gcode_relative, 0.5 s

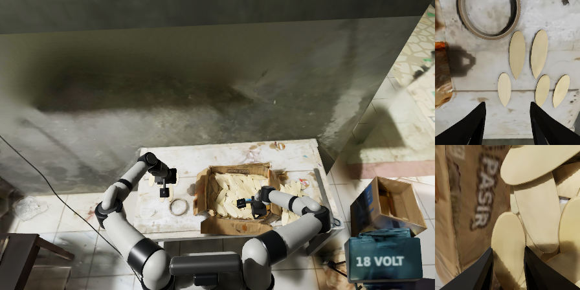R 325 -224 34, -26 14 -96, 96 -2 -27, 29. L 475 204 155, 9 0 -100, -1 100 0, 43. Camera -128 -41 1332, 57 -1 -82, -4 -100 -2

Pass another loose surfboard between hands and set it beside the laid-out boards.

T1 G91 G1 X1.1 Y0.9 Z44.6 A0.0 B0.0 C0.0 S25.0
T2 G91 G1 X0.0 Y0.0 Z0.0 A0.0 B0.0 C0.0 S43.6
